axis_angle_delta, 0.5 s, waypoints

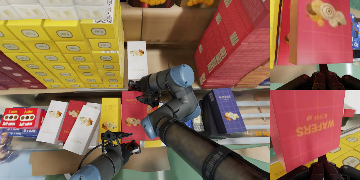R 563 7 89, 20 58 -79, 0 80 59, 1. L 312 1 70, 36 -42 -83, -1 -90 44, 0. Camera 274 2 751, 39 -2 -92, -3 -100 1

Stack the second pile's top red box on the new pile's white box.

right position: 3.1 -2.4 11.1; rotation: 0.61 0.55 0.58 1.0; gripper: 0.0
left position: 3.4 -2.7 11.7; rotation: -0.03 -0.64 0.77 0.7
